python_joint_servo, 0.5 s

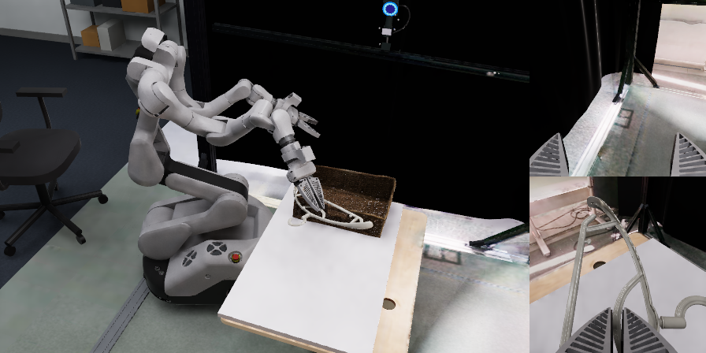R joints -30 22 30 -111 -10 -79 -43, 471 -510 224, 43 -61 -66, -83 -55 -3, 10. L joints 67 0 0 -123 0 67 1, 520 224 127, 86 0 -52, 0 -100 0, 118. Base. Camera 303 -1860 1272, -1 83 -56, 100 1 0
right.servo_j([-0.518, 0.380, 0.523, -1.943, -0.168, -1.380, -0.751])
right.gripper.move(0.010)
left.servo_j([1.165, -0.007, 0.008, -2.138, -0.004, 1.168, 0.014])
left.gripper.move(0.118)
base.move(0.000, 0.000, 0.000)

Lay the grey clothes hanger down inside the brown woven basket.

right.servo_j([-0.487, 0.442, 0.467, -1.921, -0.346, -1.381, -0.597])
right.gripper.move(0.000)
